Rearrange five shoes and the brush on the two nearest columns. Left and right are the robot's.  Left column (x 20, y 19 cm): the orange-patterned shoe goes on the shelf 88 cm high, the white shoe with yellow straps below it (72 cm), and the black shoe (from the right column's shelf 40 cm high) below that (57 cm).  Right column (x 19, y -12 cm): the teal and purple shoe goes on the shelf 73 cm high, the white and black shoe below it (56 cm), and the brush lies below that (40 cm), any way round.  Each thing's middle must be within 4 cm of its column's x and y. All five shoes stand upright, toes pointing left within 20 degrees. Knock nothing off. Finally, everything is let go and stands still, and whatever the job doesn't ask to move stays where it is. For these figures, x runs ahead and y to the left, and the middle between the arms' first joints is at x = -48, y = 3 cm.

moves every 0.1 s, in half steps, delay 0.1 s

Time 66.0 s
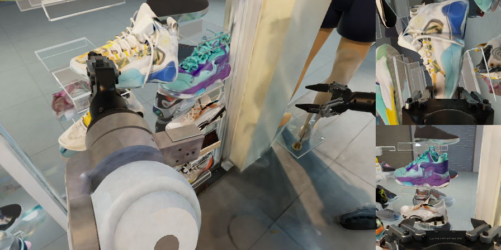C545 R580603385421529553556502583104e687611272 L458552342457503590480597488039e485615212

L461502551
L462502549
L461502543
L462502542501500498490
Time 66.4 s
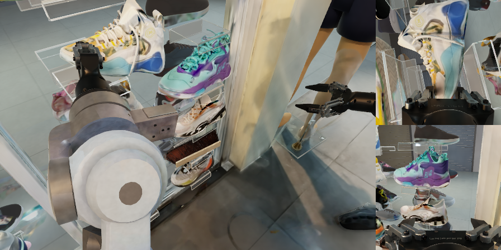C545 R580603385421529553556502583104e687611272 L450552352457502590480597488039e483613219

L460502525504500495490
L459504509506500492490
L458504489508500489490
L464508479508500486490
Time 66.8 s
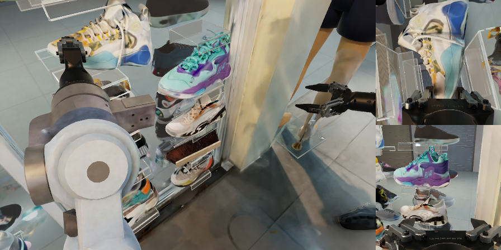C545 R580603385421529553556502583104e687611272 L443552355458501591484598491039e483613222

L464512474508500486490
L463512473508500489490
L464522474509500487490
L468526476509498484490
